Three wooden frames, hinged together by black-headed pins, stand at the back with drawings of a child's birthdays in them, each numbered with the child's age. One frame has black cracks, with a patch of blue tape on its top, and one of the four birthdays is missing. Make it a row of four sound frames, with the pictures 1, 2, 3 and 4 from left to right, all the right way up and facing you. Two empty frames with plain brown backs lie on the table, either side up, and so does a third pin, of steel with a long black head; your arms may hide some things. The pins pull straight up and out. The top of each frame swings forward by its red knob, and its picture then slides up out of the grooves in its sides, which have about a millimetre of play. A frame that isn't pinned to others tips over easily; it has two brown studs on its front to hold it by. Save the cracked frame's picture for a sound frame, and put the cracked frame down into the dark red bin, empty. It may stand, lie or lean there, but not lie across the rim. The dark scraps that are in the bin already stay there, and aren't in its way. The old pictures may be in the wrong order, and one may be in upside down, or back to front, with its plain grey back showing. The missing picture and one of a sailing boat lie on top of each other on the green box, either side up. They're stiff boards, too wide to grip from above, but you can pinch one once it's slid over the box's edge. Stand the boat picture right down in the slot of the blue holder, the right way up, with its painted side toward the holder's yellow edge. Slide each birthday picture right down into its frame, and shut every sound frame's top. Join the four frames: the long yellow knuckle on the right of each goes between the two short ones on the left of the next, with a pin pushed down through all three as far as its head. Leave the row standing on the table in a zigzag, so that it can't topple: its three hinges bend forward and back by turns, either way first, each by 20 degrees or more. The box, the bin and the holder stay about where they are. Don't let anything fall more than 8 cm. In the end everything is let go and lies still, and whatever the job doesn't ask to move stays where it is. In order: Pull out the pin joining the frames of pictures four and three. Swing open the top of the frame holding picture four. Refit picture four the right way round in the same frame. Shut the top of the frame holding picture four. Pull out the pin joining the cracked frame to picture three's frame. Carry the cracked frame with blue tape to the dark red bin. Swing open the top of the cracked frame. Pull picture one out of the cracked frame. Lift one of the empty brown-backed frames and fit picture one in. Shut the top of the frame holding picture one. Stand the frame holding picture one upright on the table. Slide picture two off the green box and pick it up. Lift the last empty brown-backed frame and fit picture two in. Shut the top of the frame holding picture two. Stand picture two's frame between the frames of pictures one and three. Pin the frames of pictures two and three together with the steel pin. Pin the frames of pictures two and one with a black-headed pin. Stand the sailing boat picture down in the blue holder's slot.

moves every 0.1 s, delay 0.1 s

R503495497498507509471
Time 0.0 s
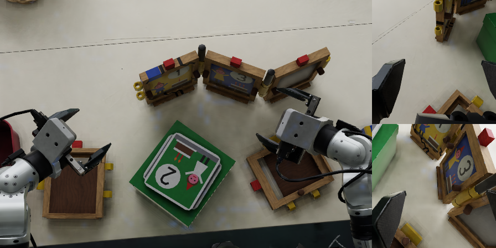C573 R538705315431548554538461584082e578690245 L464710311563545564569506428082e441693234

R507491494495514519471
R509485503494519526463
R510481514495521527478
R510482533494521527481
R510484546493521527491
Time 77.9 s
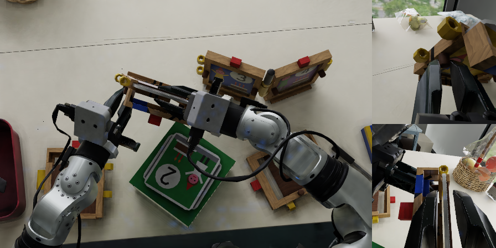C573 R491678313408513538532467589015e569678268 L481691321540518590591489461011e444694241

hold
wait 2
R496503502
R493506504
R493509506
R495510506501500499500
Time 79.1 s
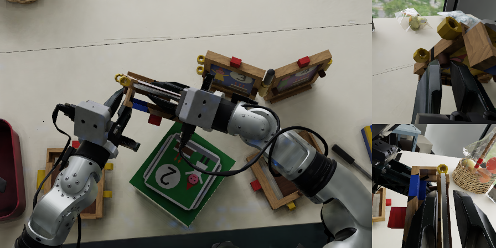C573 R488680316408512538532466588015e566679269 L481691321540518590591489461011e444694241

R498507502
R499505500
R499504499500500499484
R499503499500500499484
R499503499500500500495
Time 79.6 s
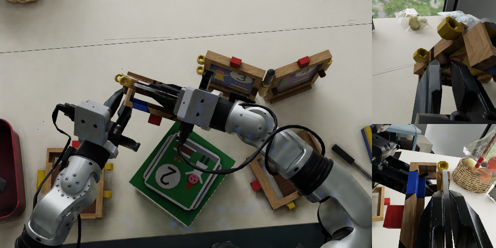C573 R488681316408512538532466588005e565680269 L481690321540518590592489461011e444694241

R500503500
R500502500
R500502500
R501502500
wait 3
R503491495
R506482489
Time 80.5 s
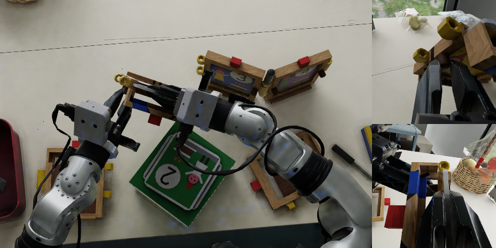C573 R488682316408512538532466588004e566680269 L481691321540518590591489461011e444694241

R508472485
R507467484 L497501502
R507466483 L496502502
R508468484 L497502501
R508468484 L498501501
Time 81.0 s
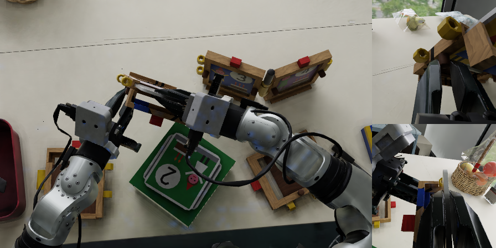C573 R491672311409512538532465588004e571675268 L481690321541518589591488460011e444694241

R508469484
R508469484
R509470483
R505479489 L502500499
R502488494 L503500499
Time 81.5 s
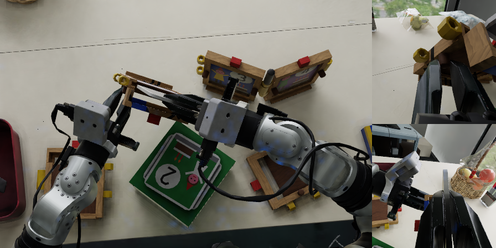C573 R495660305409513538532465588004e575668267 L480691321539518590592489462011e444694241

R500494499 L503500499
R500495499 L502500499
R500496500 L502500499
R500496500
R500496500
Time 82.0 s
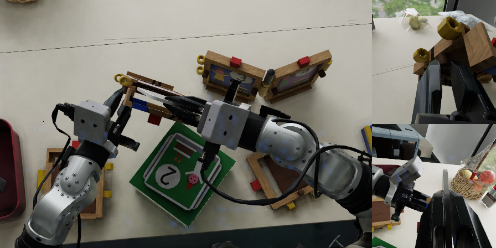C573 R495658303408513538532466588004e575667266 L480691321540518590592489461011e444694241

R500497500
hold
hold
hold
L475501491499489496490
L450502481498479492490
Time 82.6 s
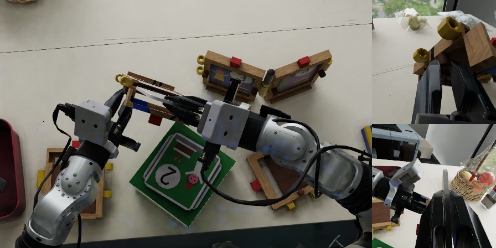C573 R495658303408512538532466588004e575667267 L480691321539518590592488462011e444694239

L433500475498471489490
L430493475500470488490
L432493475500470488490
L433495474499470488490
L438497474499470488490
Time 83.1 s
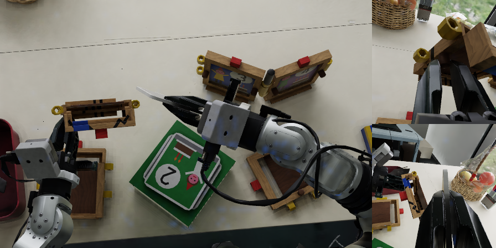C573 R495658303408512538532466588004e575667267 L450694307498520598595471508011e444696221

L441499474498470488490
L446501473497470488490
L450502472497470488490
L454504471496470487490
L456505471496470488490
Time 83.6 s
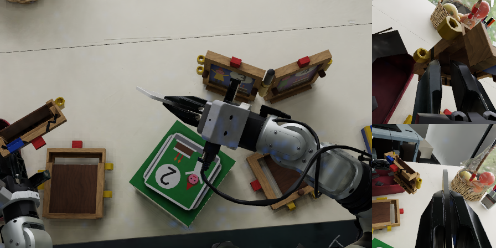C573 R495658303408512538532466588004e575667267 L429694296462526589578457546011e447698214

L459506470495470488490
L462506470496470488490
L463507470496470487490
L464508470495470487490
L476506480496480491490
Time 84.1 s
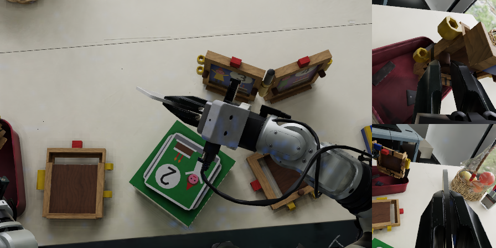C573 R495658303408512538532466588004e575667267 L413696282433539563540448575011e448699216

L489504490497491496490
L497502496
L499501499
hold
hold
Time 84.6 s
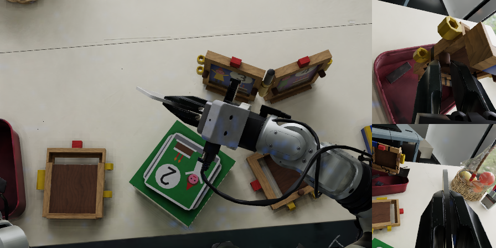C573 R495658303408512538532466588004e575667267 L409697278428544554527446580011e447699218

hold
L500502499
hold
hold
hold
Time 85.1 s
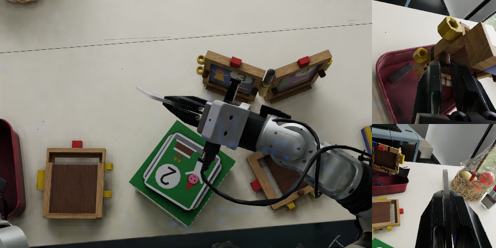C573 R495658303408512538532466588004e575667267 L409697278428544553527448581011e447699218

hold
L500503500
L499506501
L499508500
L498509499
L498509499
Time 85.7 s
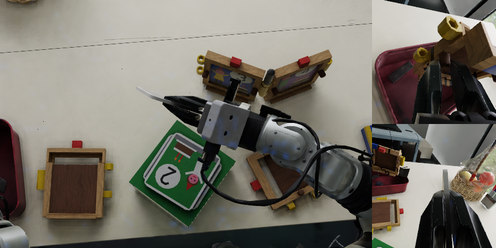C573 R495658303408512538532466588004e575667267 L409699278429545554529448581011e448699217

L499509500
L499509500501500500490
L499508500
L498508499
L498507499
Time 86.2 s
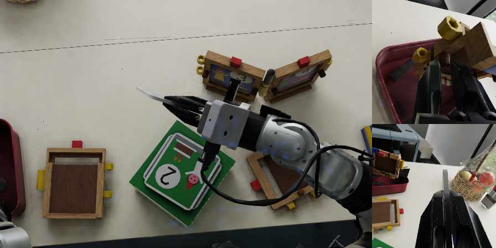C573 R495658303408512538532466588004e575667267 L409703279429545555529448580011e450701216

L499508499
L499508499
L500508499
L499508499
L500508500
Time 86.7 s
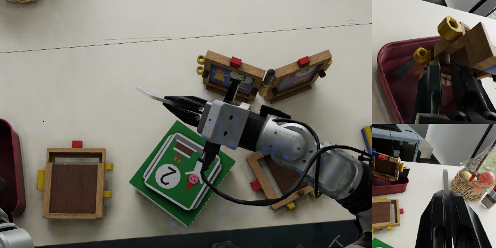C573 R495658303408512538532466588004e575667267 L409706278429545555529448580011e452701215

L499509499
L500508499
L499509499
L500508500
L500508499
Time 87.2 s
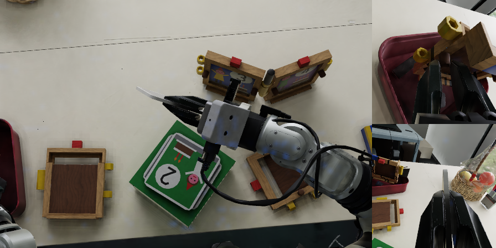C573 R495658303408512538532466588004e575667267 L408710278429545555529448580011e454702214

L500507499
L500508499
L500508500
L500509499
L499508499
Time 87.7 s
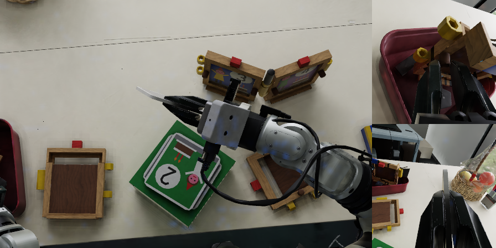C573 R495658303408512538532466588004e575667267 L409714278429545555529448580011e456703214

L500508499
L500508500
L500508499
L500508499
L500507499
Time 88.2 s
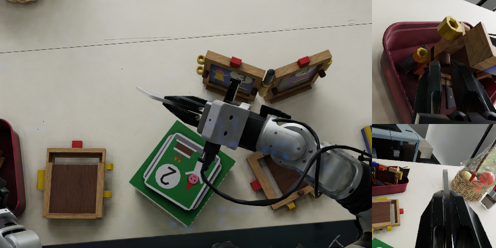C573 R495658303408512538532466588004e575667267 L408717278429545555529448580011e457704213

L501505500
L501504499
L502504499
L500500500500500500490
hold
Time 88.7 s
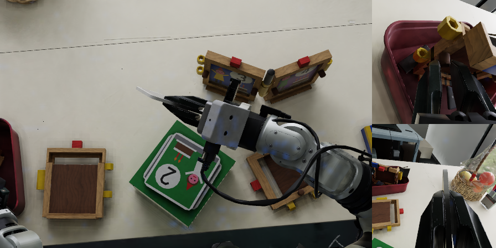C573 R495658303408512538532466588004e575667267 L408718279428543555529447580011e458704213

hold
hold
L500500500500500500515
L500500500500500500515
L500500500500500500512
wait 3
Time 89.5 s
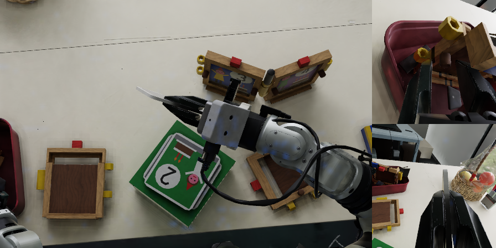C573 R495658303408512538532466588004e575667267 L408718279429543555530447580025e458704213

hold
L508496494
L515492489
L520488485
L522486486
L515490491
L508495496
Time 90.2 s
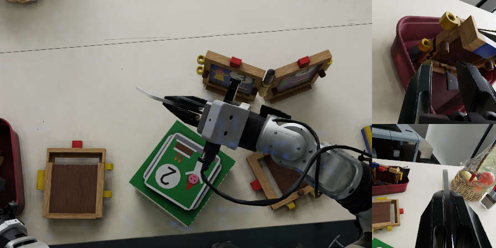C573 R495658303408512538532466588004e575667267 L414714274428543555529447580025e461704209

L502500499
L501501499
L501501499
L501502498
L504500501498505502500
L506499504497510504500
L509496507496516507500
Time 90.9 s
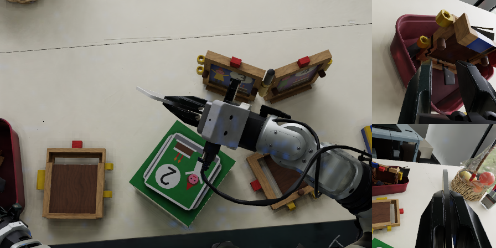C573 R495658303408512538532466588004e575667267 L416713274429543557532448579025e461703207

L512496509496520508500
L513495510495521508508
L514495510495521508508
L513495510495521508509
L512496508495521508505
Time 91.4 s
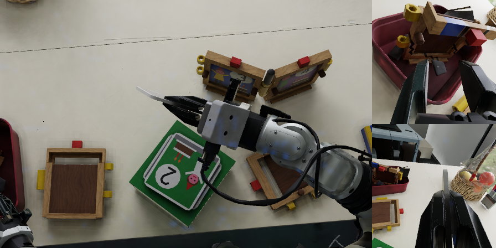C573 R495658303408512538532466588004e575667267 L420711277445540573562462568034e455697201

L511495508495521509507
L511495508495521508505
L510495508495520508506
L509496507495520508500
L508497506495520509500
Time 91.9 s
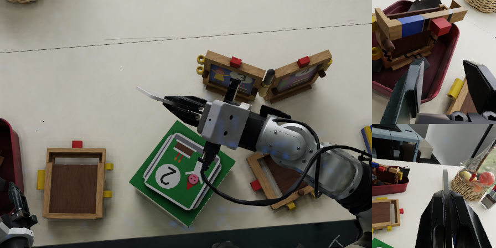C573 R495658303408512538532466588004e575667267 L425710281464540584584475549042e449690199

L507496506495519509500
L506496506495519510500
L505496506494519510500
L504497505494519510500
L503497505494518510500
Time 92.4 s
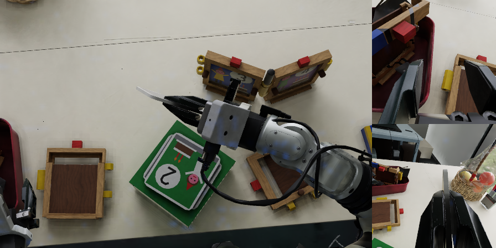C573 R495658303408512538532466588004e575667267 L431709285486545588597489521043e443683199

L502498505494518510500
L502498505494518511500
L500499505493518511505
L500499505493517511505
L498499504493517511500
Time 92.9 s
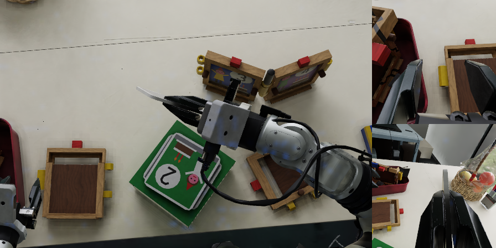C573 R495658303408512538532466588004e575667267 L435709287506554584599504490046e437676203

L498500504493517511500
L497500505493517512500
L498500506494517512500
L498501505494516511500
L497501506494516511500
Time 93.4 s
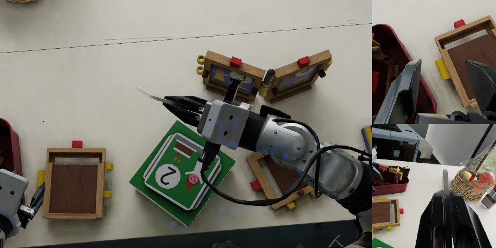C573 R495658303408512538532466588004e575667267 L437711288519567571591516461047e433668210

L496501506493516512500
L496501506493517512500
L495503505493516512500
L495503505493516512500
L494504505492515513500
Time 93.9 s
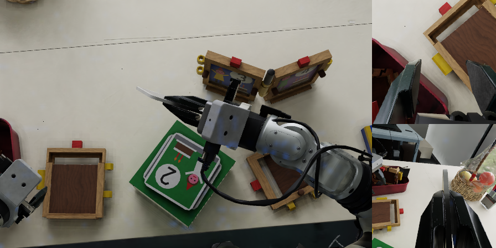C573 R495658303408512538532466588004e575667267 L438714288525580555573522435047e430661218

L494504505492515513500
L494505505492515513500
L493507503492515512500
L491510500490514512500
L489516494488513513500
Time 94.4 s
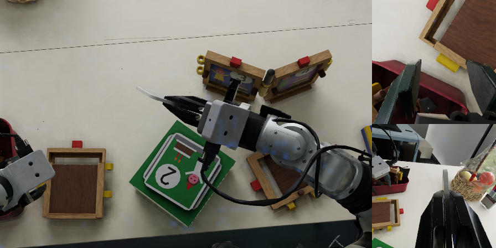C573 R495658303408512538532466588004e575667267 L439715291523590538548524415047e431655229

L487516494487513515500
L487510498489514516500
L488507502491514515500
L488507502491514515500
L490505503492514514500
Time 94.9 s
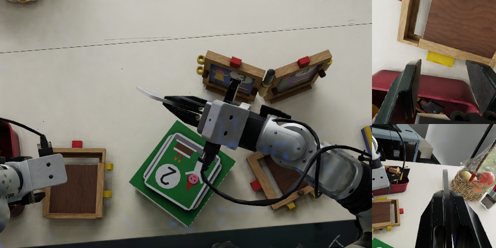C573 R495658303408512538532466588004e575667267 L438722289513598516521513403047e430664234

L491504503493513513500
L491502503494510511500
L492500504496508509500
L493498505499504505500
L494495506
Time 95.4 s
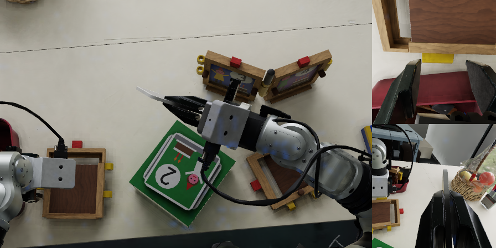C573 R495658303408512538532466588004e575667267 L437726288500600503501503400047e432668239

L496494507
L497493507503498500500
L497493508503498500500
L497493507503498500500
L497494506503498500500
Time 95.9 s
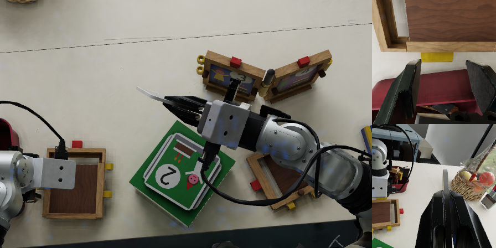C573 R495658303408512538532466588004e575667267 L436725289499600503500503400047e432668240

L498496504
L499497503
L499498501
hold
hold
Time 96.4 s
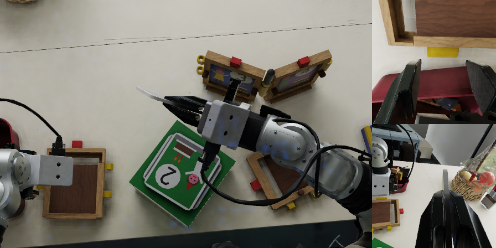C573 R495658303408512538532466588004e575667267 L436724290499600504501504400047e432668240

L500505500
L500510500
L500513500499501501500
L500514498
L500512499
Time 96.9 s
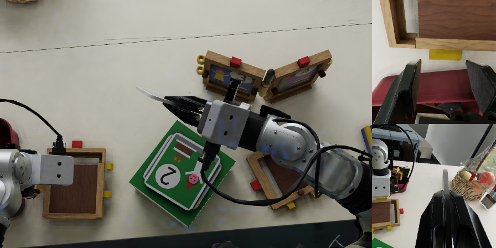C573 R495658303408512538532466588004e575667267 L436726290499600505501505400047e432669240

L500508500
L500508499
L500508499
L501509499
L501507498
